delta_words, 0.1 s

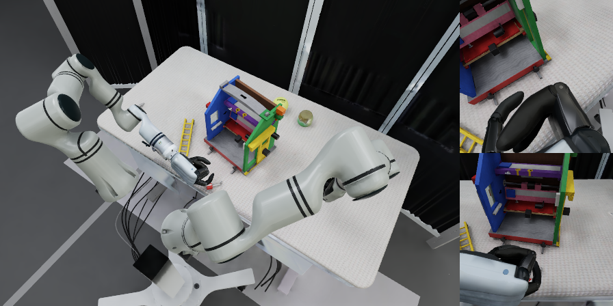R 269 812 481, -36 16 92, 32 95 -4, 28, tips -16 96 111, -32 121 134, -29 87 77, -41 86 60, -60 81 54. L -65 873 512, 65 65 39, 30 25 -92, 34, tips 18 93 114, 42 120 139, 36 84 80, 48 85 63, 64 81 53. Camera 976, 0 83 55, 100 0 0

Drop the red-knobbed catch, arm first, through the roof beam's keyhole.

R right 0 tipaway 0 open 6t500500500i500500500m500500500 L left 13 down 22 near 16 tipnear 5 ccw 2 tipright 3 open 6t500500500i500500500l500500500
